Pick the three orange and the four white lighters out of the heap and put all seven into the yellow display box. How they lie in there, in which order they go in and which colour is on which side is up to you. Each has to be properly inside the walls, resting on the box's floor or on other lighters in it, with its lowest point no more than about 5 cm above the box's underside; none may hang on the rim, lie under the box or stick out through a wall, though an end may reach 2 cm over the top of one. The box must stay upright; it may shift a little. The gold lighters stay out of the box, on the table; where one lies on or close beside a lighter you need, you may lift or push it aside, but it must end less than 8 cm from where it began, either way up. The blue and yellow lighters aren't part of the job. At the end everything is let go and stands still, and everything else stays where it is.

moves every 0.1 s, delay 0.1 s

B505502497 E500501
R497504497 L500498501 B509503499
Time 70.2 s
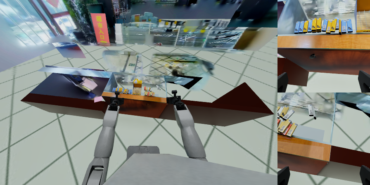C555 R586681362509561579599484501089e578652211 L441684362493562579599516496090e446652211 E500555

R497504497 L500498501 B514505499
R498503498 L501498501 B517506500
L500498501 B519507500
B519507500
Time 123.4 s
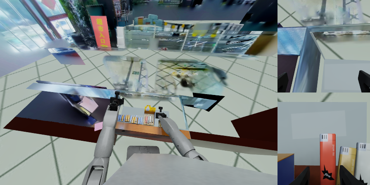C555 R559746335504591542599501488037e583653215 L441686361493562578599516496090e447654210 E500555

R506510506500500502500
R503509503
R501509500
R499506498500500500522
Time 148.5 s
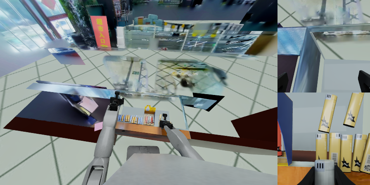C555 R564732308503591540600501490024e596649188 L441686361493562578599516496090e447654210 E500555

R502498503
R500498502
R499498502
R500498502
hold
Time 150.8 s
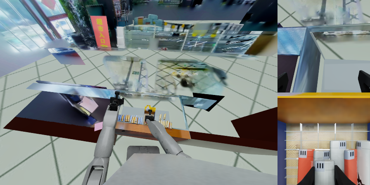C555 R528746326505591540599500489028e568655213 L441686361493562578599516496090e447654210 E500555

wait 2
R500502499
hold
R500490496
R500479492
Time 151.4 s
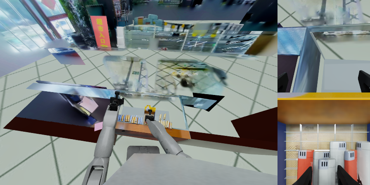C555 R528746326505591540599500489032e569655212 L441686361493562578599516496090e447654210 E500555

R517478485500502501507
R536488475500504500507
R556501468499506498505
R563507467498506498500
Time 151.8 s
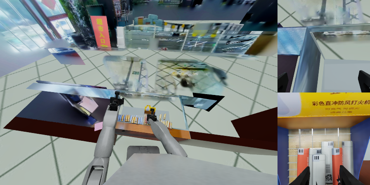C555 R535736324505590543599502485038e573654205 L441686361493562578599516496090e447654210 E500555

R560506470498506500500e523494466
R558502474500506500500e520493467
R556502473500507499500
R551503471499506500500
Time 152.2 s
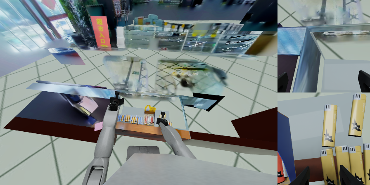C555 R562737314511590542597499475038e583652193 L441686361493562578599516496090e447654210 E500555

R551505472499506500500
R553505475500505500500
R537513487500503499500
R517521497
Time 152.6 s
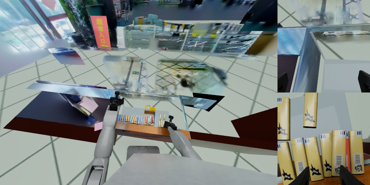C555 R581739305514590541595500468038e591649184 L441686361493562578599516496090e447654210 E500555

R503517500
R494504503
R496497504
R499499501
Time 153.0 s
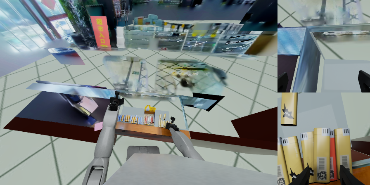C555 R585744304515591539595499467038e593649185 L441686361493562578599516496090e447654210 E500555

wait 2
R499505504
R499510507
R500514508
R501514507
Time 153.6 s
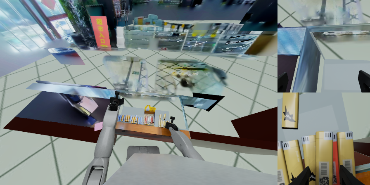C555 R585746306515590540595499467038e593649187 L441686361493562578599516496090e447654210 E500555

R501510504
R501506502
R500503501499500500461
R500503499499500500461
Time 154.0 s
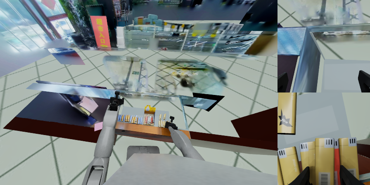C555 R586749308515590540594499467031e592650190 L441686361493562578599516496090e447654210 E500555

R499502499500500500475
R499502499500500500477
R499502498499500500477
R499502498499500500477
R500502498
hold
R500501498
R500501498
hold
R507494498
R515488497
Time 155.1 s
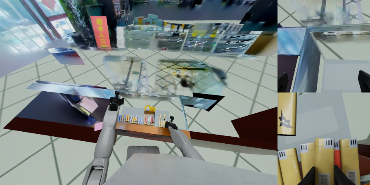C555 R585749308515590540595499467024e593650190 L441686361493562578599516496090e447654210 E500555

R532488497499500501490
R548493495
R548502495
R533509495
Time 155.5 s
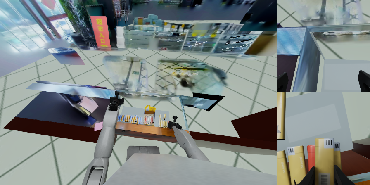C555 R595746307512591539594501467024e597648189 L441686361493562578599516496090e447654210 E500555

R513510497
R498508500
R497503503500500500514
R500499504500500500508
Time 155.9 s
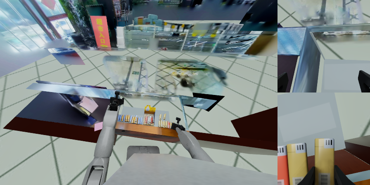C555 R602751304514592537594499467024e601647189 L441686361493562578599516496090e447654210 E500555

R501497506501500500507
R502496505
R502497503
R502497503
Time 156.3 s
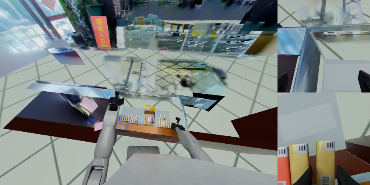C555 R602751305514592537594499467031e601647190 L441686361493562578599516496090e447654210 E500555

R501498502
R501498502
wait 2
R495490498
R490481494500499500500
R472480495501496500482
R459487491501494500482
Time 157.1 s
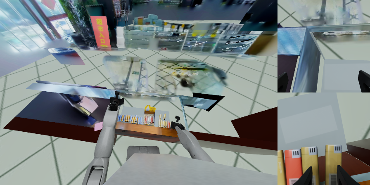C555 R598743307513590541595500469023e600647188 L441686361493562578599516496090e447654210 E500555

R464500494500494500485
R473509499500496501500
R492508502
R501503503
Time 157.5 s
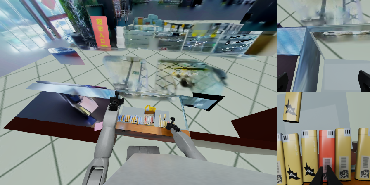C555 R585746303510591540597500475005e598648186 L441686361493562578599516496090e447654210 E500555

R503498505
R503499503
hold
hold
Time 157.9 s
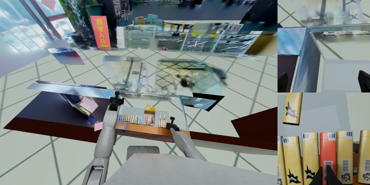C555 R585746305511591540597500475005e597648187 L441686361493562578599516496090e447654210 E500555

hold
R500504501
R502508503
R503511505
R502510506
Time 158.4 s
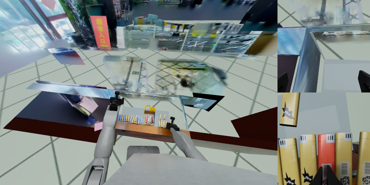C555 R586748306511591541597500475005e597648188 L441686361493562578599516496090e447654210 E500555

R499509502
R498509499
R498506497
R498503497
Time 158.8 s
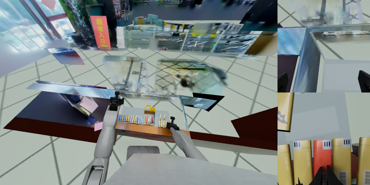C555 R588750307511590542597500474005e597649190 L441686361493562578599516496090e447654210 E500555

R497504488
R495504480
R492503475
R491506467
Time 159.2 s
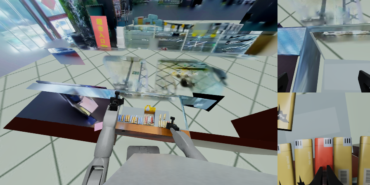C555 R587750306511590542597500474005e597648189 L441686361493562578599516496090e447654210 E500555

R492506469
R493505471
R495504481
R497504488
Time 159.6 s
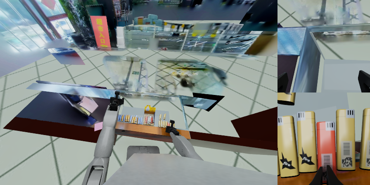C555 R584750297510590543597501475005e597647182 L441686361493562578599516496090e447654210 E500555

R499497494
R500491494
R499489492499500500533
R497489492499500501533
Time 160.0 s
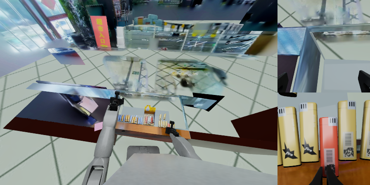C555 R582748295510590542597501475017e597646179 L441686361493562578599516496090e447654210 E500555

R499491490500500500521
R499493488e497496487
R498497490e496498490
R499500494
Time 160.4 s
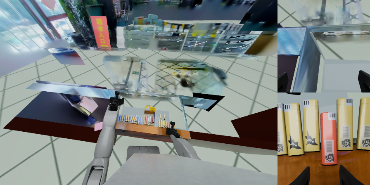C555 R584745291511590542597499475037e598645176 L441686361493562578599516496090e447654210 E500555

R498500499
R498500500
hold
R499505505500498500500
R501511509500497500500
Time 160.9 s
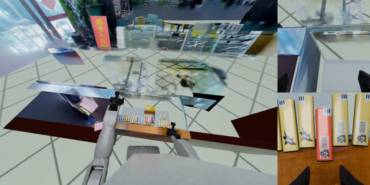C555 R583746290511590541597499475037e598644175 L441686361493562578599516496090e447654210 E500555

R503512509
R503508510
R502507508
R502509506
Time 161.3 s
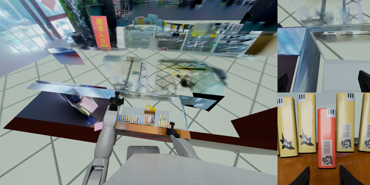C555 R583750293510591541597499477037e598646178 L441686361493562578599516496090e447654210 E500555

R501507504
R501505503
R501503503500499500462
R500502503500499500462
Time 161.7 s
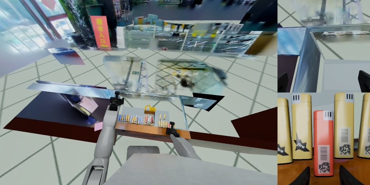C555 R584752294510591541597499477031e598646180 L441686361493562578599516496090e447654210 E500555

R500501502500500500476
R500500501500500500476
R501500501500500500476
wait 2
R499491502
R497481502
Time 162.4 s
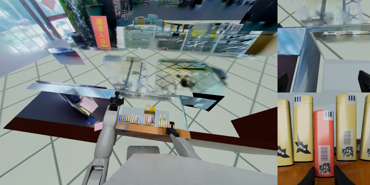C555 R584752294510591541598499478024e598646181 L441686361493562578599516496090e447654210 E500555

R485469508500497500490
R477462513501495500490
R471463514501494500490
R470464515500493500490
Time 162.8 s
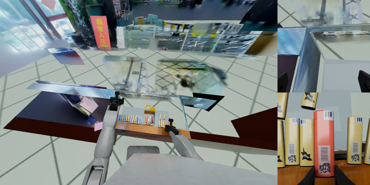C555 R578740300508590542598499482024e598646180 L441686361493562578599516496090e447654210 E500555

R475473513500494501490
R484479512501497501490
R492488508
R498494503e504500503
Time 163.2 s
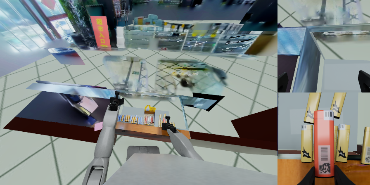C555 R569731303505591542599500490024e597647181 L441686361493562578599516496090e447654210 E500555

Re505499502
hold
R501498501
R501498502
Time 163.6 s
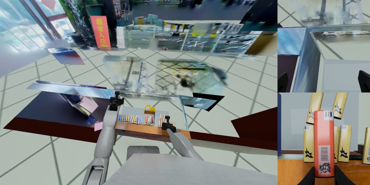C555 R568731302504591541599501489024e597647181 L441686361493562578599516496090e447654210 E500555

R500499502
R500499501
hold
hold
hold
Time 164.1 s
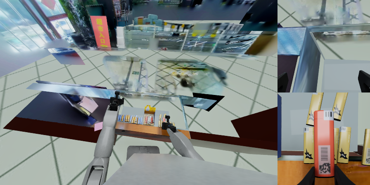C555 R568730303504591542599500489024e597647182 L441686361493562578599516496090e447654210 E500555

hold
R489500502
R478499505
R459499510
R444498514
R435497515499500501490
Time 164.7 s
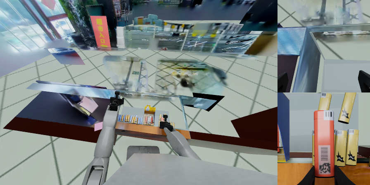C555 R560730305506590542599499488024e592649184 L441686361493562578599516496090e447654210 E500555

R436496517
R438496518e455509522
R438497517499500501490
R447508517
